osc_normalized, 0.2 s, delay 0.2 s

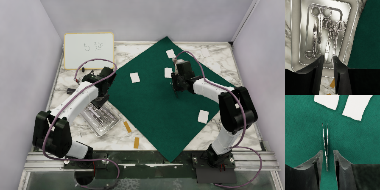R 396 -158 50, 62 15 -77, 25 -97 2, 23. L 252 250 110, 27 38 -89, 80 -60 -1, 22. Camera -172 45 946, 49 -1 -87, -1 -100 1

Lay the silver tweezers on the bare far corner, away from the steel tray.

[-0.014, 0.003, -0.038, 0.000, 0.000, 0.000, 0.50, 0.000, 0.000, 0.000, 0.000, 0.000, 0.000, 0.52]
